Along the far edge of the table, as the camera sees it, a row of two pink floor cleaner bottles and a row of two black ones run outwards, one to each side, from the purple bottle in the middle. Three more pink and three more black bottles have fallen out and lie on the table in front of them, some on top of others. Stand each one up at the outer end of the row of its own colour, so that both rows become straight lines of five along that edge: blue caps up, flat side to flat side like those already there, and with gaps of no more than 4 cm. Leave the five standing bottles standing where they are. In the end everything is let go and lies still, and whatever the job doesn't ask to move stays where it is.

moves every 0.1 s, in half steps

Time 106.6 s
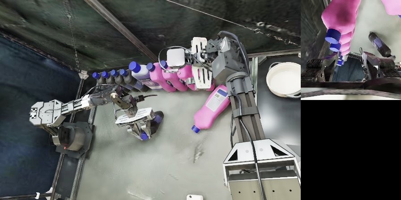C554 R447648326427566520494523403054 L394671279506581442401496484025

R489502484505490483500 L501454520472494488490
R489504484505490483500 L501456520472494488490
R490504485505490483500 L497456519474492490490
R492504485506492485500 L493456519476492490490
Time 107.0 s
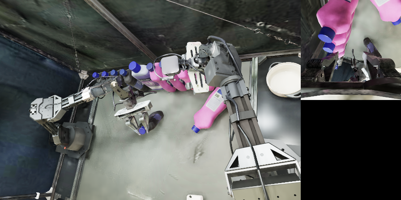C554 R446650322433573517501524403054 L394667283511572431402497481025

R492504485506492485500 L491456522476492490490
R492506485506492485500 L491456520476490490490
R492508485504492485500 L485456519480490491490
R490508489502494488500 L482458515484490490490
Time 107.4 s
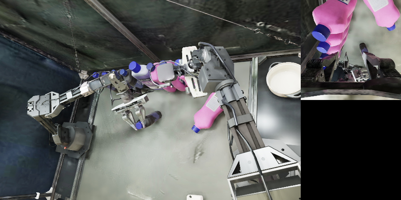C554 R445652319439578516508526404054 L391665287516563424403496476025

R490506489502494488500 L480460513486490490490
R492506491504494487500 L480458515486490490490
R492506489504494489500 L481456517486490490490
R490504489504494489500 L483454517486490488490
